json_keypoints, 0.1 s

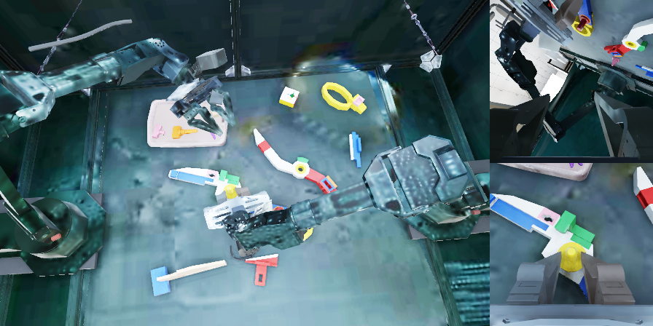R 59 47 30, 63 14 -77, 21 -98 -1, 25. L 163 47 195, -69 -63 -35, 71 -50 -51, 54. Camera -168 27 795, 37 -3 -93, -9 -100 -1
{"right": {"points": [-15.9, 30.5, 121.8, 54.5, 69.0, 29.9, 63.8, 25.4, 29.6]}, "left": {"points": [245.7, 122.8, 237.0, 188.6, 28.7, 176.4, 136.4, 65.4, 213.9]}}

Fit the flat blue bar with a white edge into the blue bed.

{"right": {"points": [-17.7, 30.0, 122.8, 53.1, 67.9, 30.9, 62.4, 24.1, 30.9]}, "left": {"points": [245.7, 122.7, 237.0, 188.9, 28.6, 176.2, 136.2, 65.6, 214.1]}}
